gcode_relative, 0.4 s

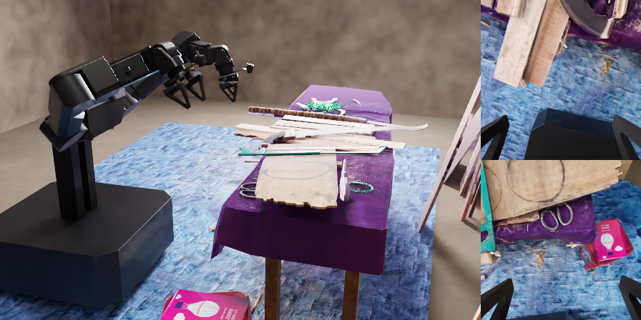R 612 -252 273, 57 -6 -82, -10 -100 0, 99. L 588 228 178, 27 6 -96, 25 -97 1, 99. Base. Camera 1184 -1730 661, -26 90 -34, 96 28 0

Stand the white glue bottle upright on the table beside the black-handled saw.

M100 (base) 20.5 -2.6 0.4
